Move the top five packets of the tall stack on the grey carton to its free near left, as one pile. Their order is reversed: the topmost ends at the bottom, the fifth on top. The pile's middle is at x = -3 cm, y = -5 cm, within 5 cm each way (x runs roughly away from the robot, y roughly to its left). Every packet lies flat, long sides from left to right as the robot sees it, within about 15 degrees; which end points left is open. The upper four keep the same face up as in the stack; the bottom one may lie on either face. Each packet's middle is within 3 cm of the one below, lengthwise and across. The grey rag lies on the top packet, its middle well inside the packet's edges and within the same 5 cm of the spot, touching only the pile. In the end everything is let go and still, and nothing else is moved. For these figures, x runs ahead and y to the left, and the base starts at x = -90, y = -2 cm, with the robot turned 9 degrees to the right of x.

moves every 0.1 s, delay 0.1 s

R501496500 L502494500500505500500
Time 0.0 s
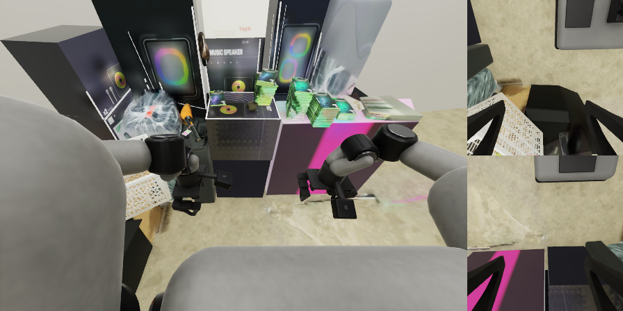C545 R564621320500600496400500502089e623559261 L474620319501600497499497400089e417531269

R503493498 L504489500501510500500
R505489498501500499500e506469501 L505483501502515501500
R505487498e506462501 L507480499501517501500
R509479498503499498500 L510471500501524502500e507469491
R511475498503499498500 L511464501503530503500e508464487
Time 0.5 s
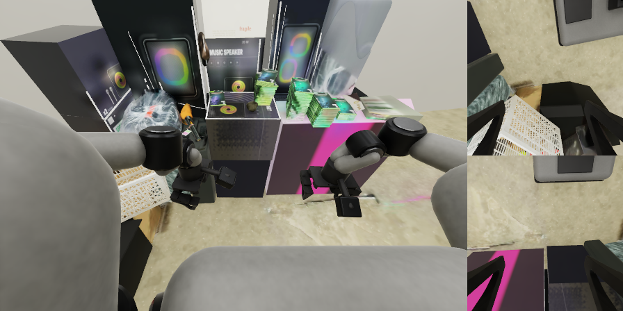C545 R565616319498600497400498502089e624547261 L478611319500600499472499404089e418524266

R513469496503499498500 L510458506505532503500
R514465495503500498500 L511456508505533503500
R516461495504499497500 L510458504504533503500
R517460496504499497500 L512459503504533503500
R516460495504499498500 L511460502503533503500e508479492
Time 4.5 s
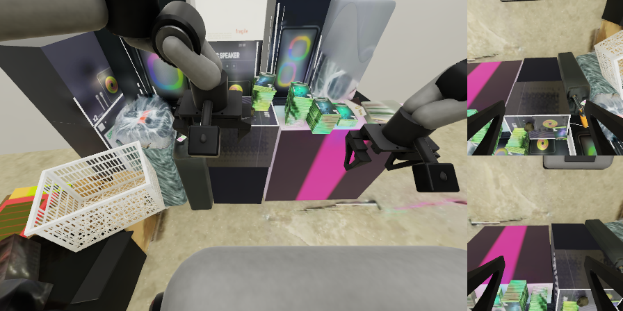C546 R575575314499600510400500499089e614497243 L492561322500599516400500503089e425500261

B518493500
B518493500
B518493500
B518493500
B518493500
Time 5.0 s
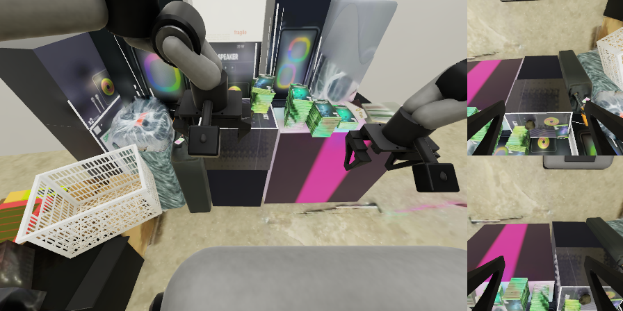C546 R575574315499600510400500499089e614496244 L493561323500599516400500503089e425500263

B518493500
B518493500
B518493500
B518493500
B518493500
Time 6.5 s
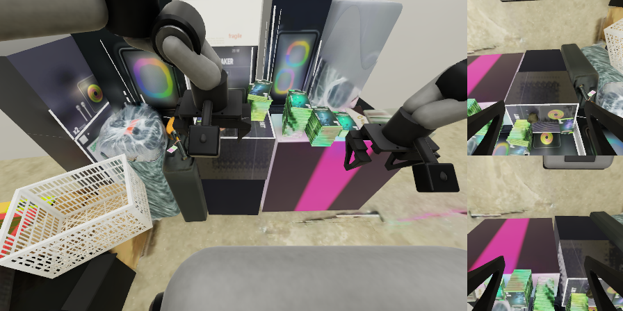C546 R573577313500600510400500499089e612499242 L491563322500599516400500504089e423502262

B518493500
B518493500
B518493500
B518493500
B518493500
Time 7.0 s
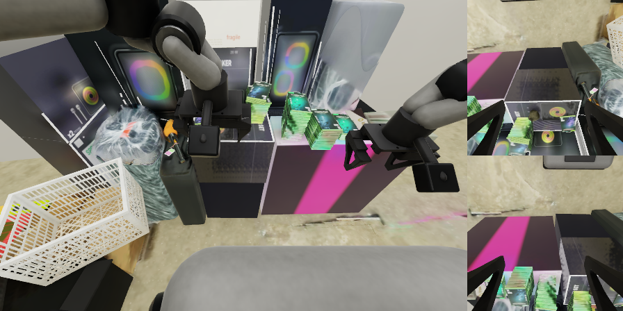C545 R574575314499600510400500499089e613497243 L491562323500599516400500504089e423500262

B518492500
B518492500
B518493500
B518493500
B518493500
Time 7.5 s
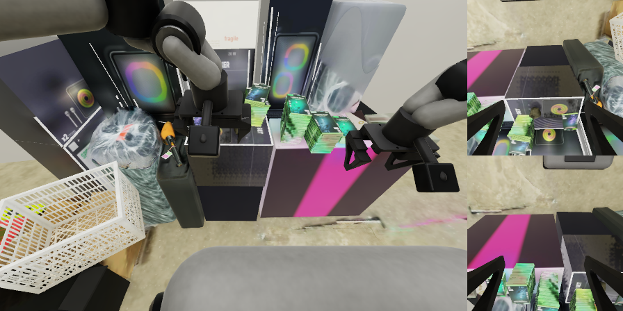C547 R574577313500600510400500501089e612499241 L492564322501599516400500505089e423503263

B517493500
B518493500
B518493500
B518493500
B518493500
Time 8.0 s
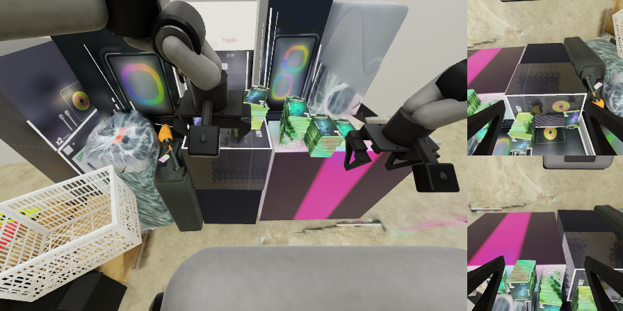C546 R572575319499600510400500499089e611496248 L490561327500599516400500504089e422500267

B518493500
B518493500
B518493500
B518493500
B518493500
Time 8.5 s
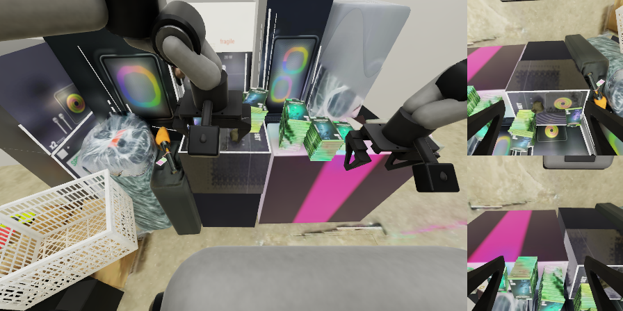C546 R575576314499600510400500499089e614498243 L493563322500599516400500503089e425501261

B518493500
B518493500
B518493500
B518493500
B518493500
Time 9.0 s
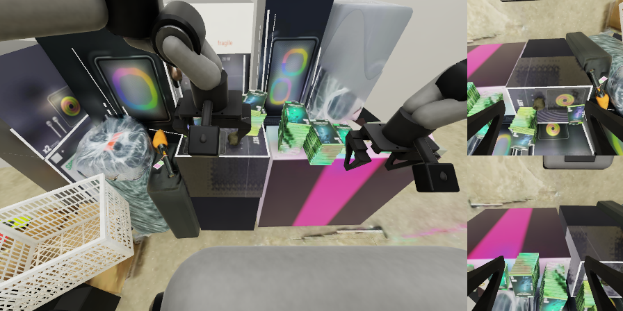C546 R573577311499600510400500499089e612498240 L491563320500599516400500504089e423502259

B518493500
B518493500
B518493500
B518493500
B518493500
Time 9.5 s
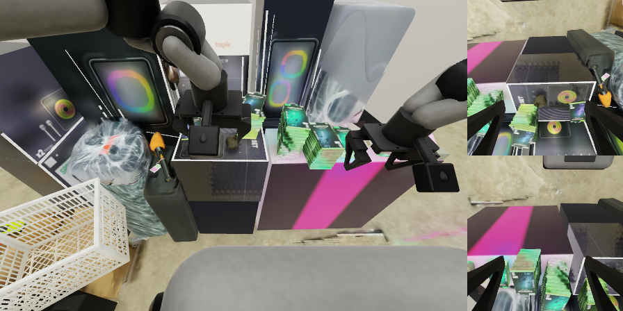C546 R574577310500600510400500500089e613499238 L492564318500599516400500504089e424502258

B518493500
B518493500
B518493500
B518493500
B518493500
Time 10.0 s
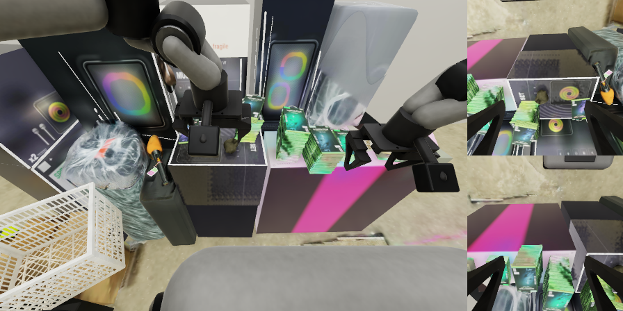C546 R573575314499600510400500499089e612497243 L491561322500599516400500503089e423500261

B518493500
B517493500
B517493500
B518493500
B518493500
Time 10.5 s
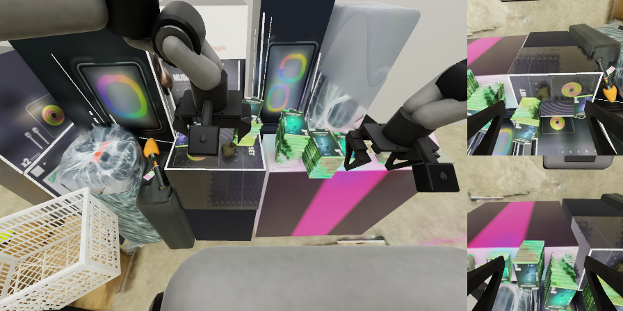C546 R574571317499600510400500499089e613493246 L491558325500599516400500503089e423497264

B518493500
B518493500
B518493500
B518493500
B518493500
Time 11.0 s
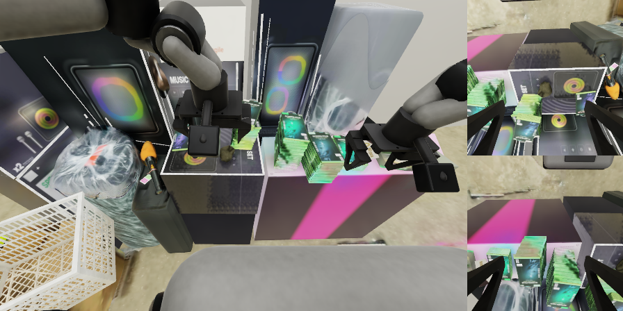C547 R576579314499600510400500499089e616501244 L494566323500599516400500503089e426504262

B518493500
B518493500
B518493500
B518493500
B518492500
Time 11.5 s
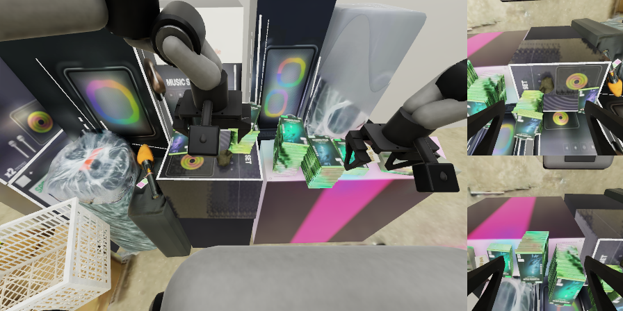C545 R574575315499600510400500499089e613497244 L492562323500599516400500504089e424500263

B518492500
B518493500
B518493500
B518493500
B518493500
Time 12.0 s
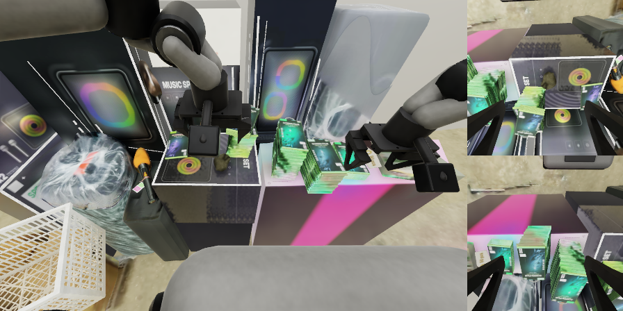C546 R572577314499600510400500499089e612499243 L490564322500599516400500503089e422503261

B518493500
B518493500
B518493500
B518493500
B518493500
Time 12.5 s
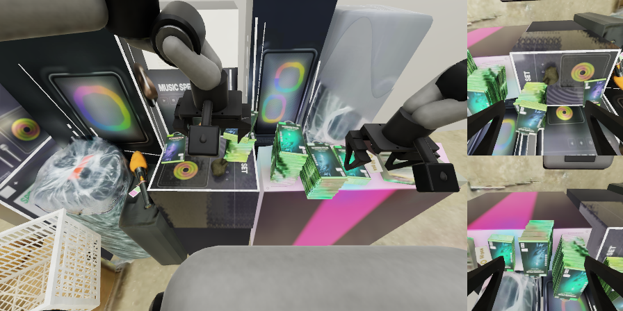C545 R573577312499600510400500499089e612499241 L491564320500599516400500504089e423503260

B518493500
B518493500
B518493500
B518493500
B518493501
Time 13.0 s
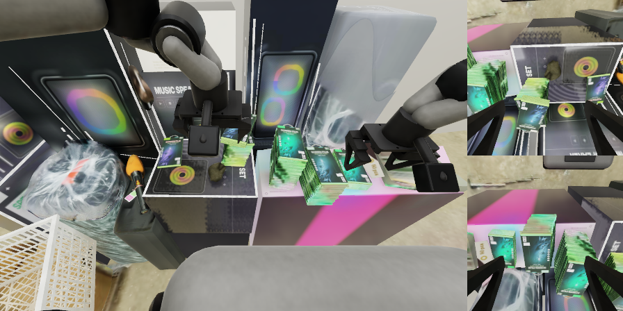C546 R573575315499600510400500499089e613497245 L491562323500599516400500503089e423500263

B518493500
B518493500
B518493500
B518493500
B518493500
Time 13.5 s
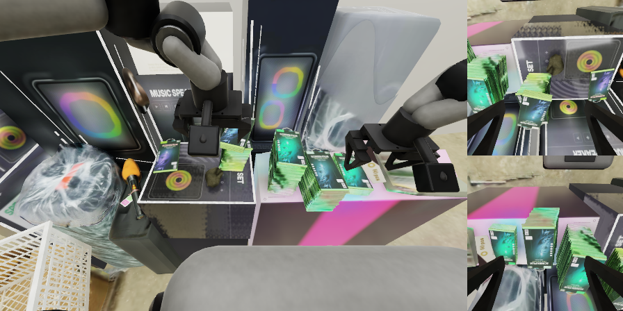C545 R573576315500600510400500500089e612498243 L491563323500599516400500504089e423501263

B518493500
B518493500
B513494500
B508496500
hold
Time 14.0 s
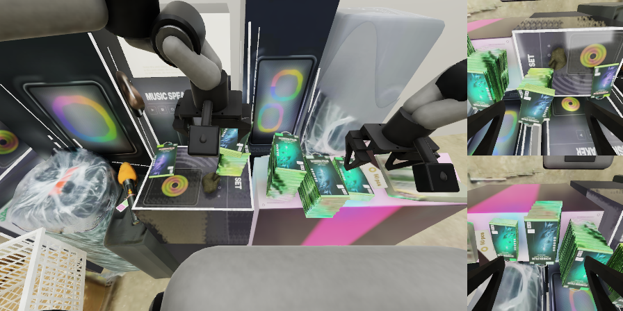C546 R573576314499600510400500498089e612498243 L490563322500599516400500503089e423502261

hold
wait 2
L499503506499501499500
L498505513499502499500
L498512529497504498500
L498515541496507497500
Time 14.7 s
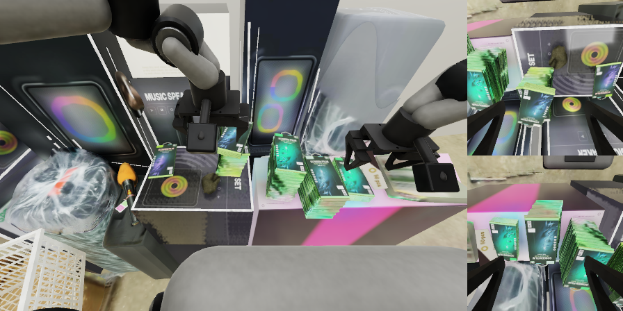C546 R573576314499600510400500498089e612498243 L489564326502599514400501505089e425505267

L497523554494508496500
L497527559494510495500
L498529563493510495500
L499530562493510496500
L505533559493510496500
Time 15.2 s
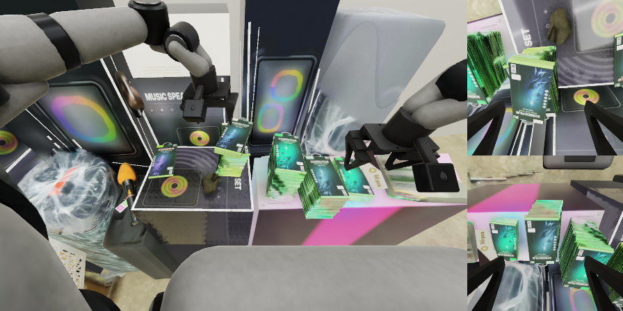C546 R573576314499600510400500498089e612498243 L485575357512599503402511519089e436518290

L513536553498507497500
L514525533496508498500e571483528
R499497500 L528525503493507498500e558471512
R497498500 L530518495496506502500e548467503
R498501499 L527509500501503503500e539473500
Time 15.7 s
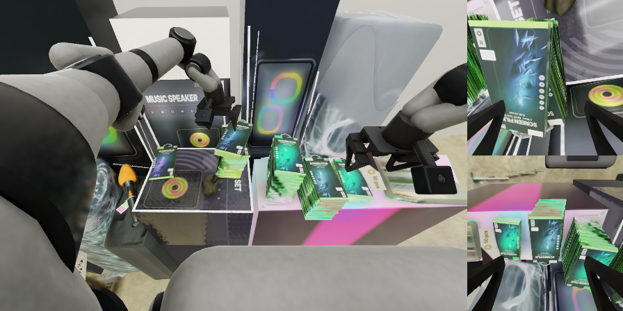C546 R576576316501599510400501500089e614497245 L494591372514599495405515526089e459525308

L523508500503503504500
L511501501502501503500
L501498502
L497499502
hold
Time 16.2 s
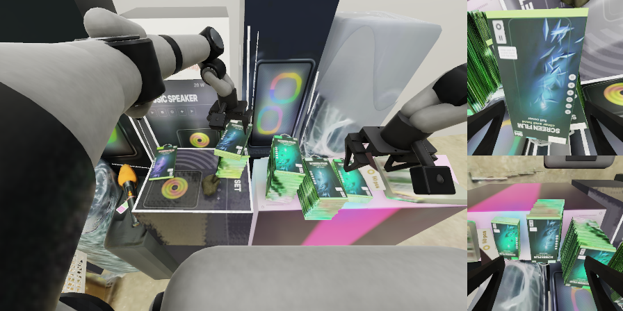C546 R576577316500599510400500500089e614497245 L501593372511599497405512529089e468519308

hold
hold
hold
hold
hold
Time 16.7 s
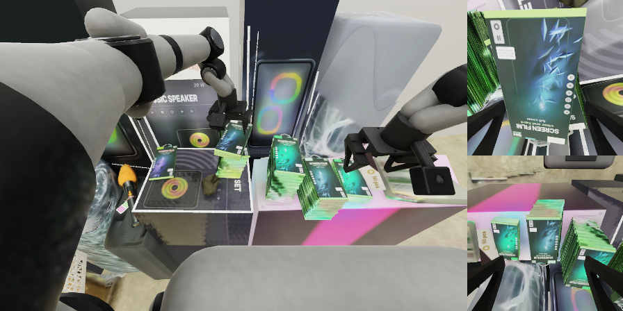C546 R576577316500599510400500500089e614497245 L501593372511599497405511529089e468519308

L501500499
L501502498501500502500
L502503497502500504500
L505502497502500504500
L504500498502500503500
L504500499
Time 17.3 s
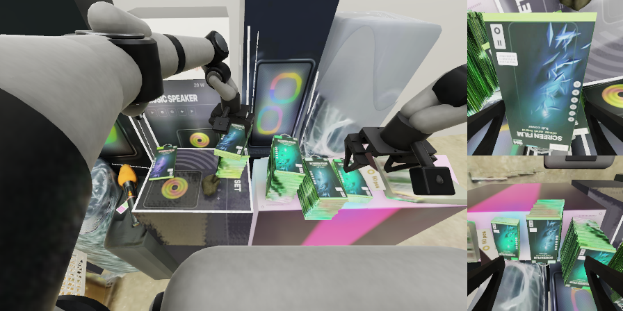C546 R576577316500599510400500500089e614497245 L502596371505600499404505528089e469518307

L505499499
L501498500e506497500
Le505497500
L502497500
L502498501
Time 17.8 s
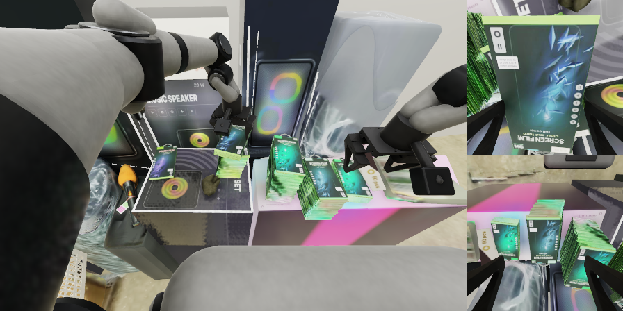C546 R576577316500599510400500500089e614497245 L502596370504600499404504528089e470517307

L502498501
L501498500
hold
hold
L500498500
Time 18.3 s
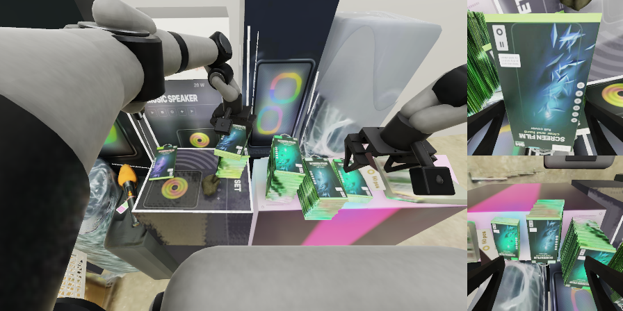C546 R576577316500599510400500500089e614497245 L503596370505600499404504528089e470517307

L500498501
L500497501
L501496500
L501497500
L501497500
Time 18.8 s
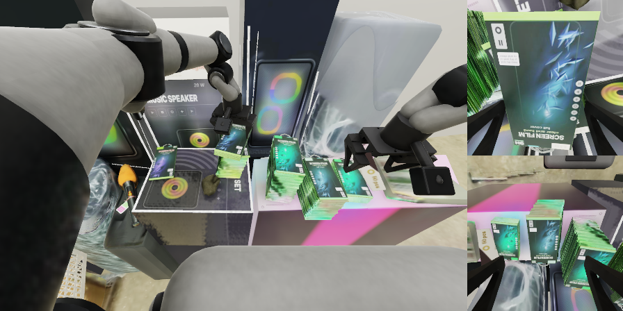C546 R576577316500599510400500500089e614497245 L502595371504600500404504528089e470517307

L501498499
L502498499
L501498499
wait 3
L504500499
L506500498
L506501498500500503500
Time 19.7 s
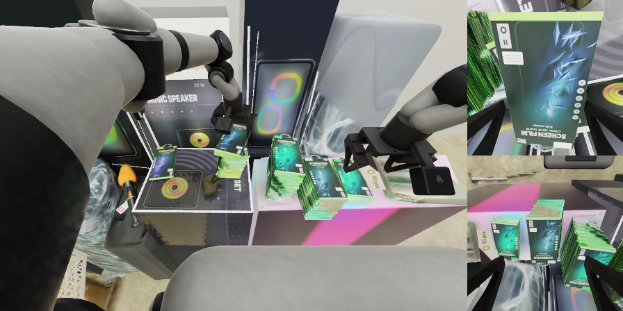C546 R576577316500599510400500500089e614497245 L504595370506600499404506528089e471516307

L502503499501500505500
L502503500502500506500
L502504500502500506500
L502503500502501505500
L502502500
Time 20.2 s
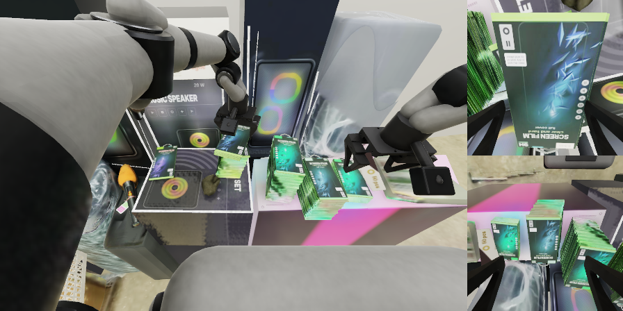C546 R576577316500599510400500500089e614497245 L505596370498600501404498528089e474515307

L500502500501500501487
L499502500500500501487
L499501499500500501493
hold
hold
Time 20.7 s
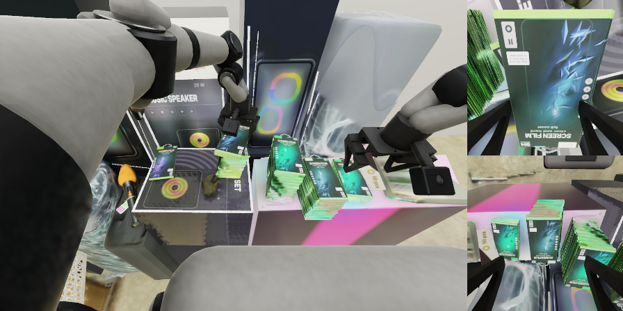C546 R576577316500599510400500500089e614497245 L506596370497600502404497528076e474515307

hold
L499494500
L500487500
L500482500
L499479501
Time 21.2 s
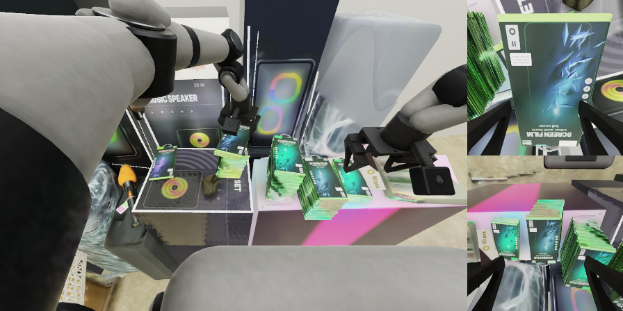C546 R576577316500599510400500500089e614497245 L506593369497600502404497529076e474514306

L499487501
L499494501
L499498501
hold
L500498500
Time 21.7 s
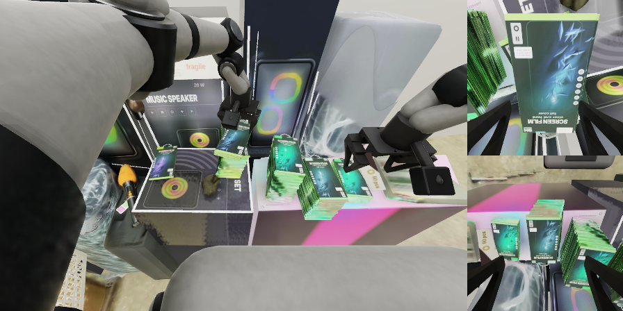C546 R576577316500599510400500500089e614497245 L506590370497600502404496528076e475512306

L500498500
hold
L495498502499500497515
L490498503498500494515
L480500506496499488509
L470503507495498485500
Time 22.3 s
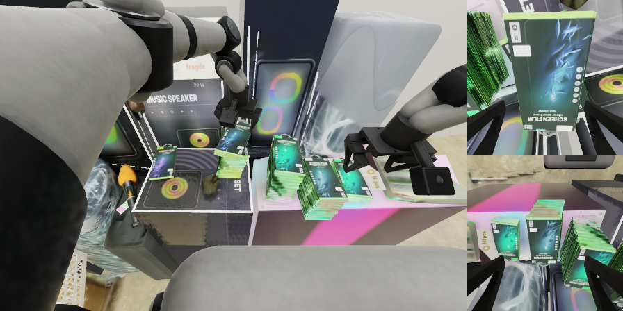C546 R576577316500599510400500500089e614497245 L504589371504600500405504531089e473514306

L482510502497498492500
L499515496
L513508496
L509500500e506496500
L502498501e504496499
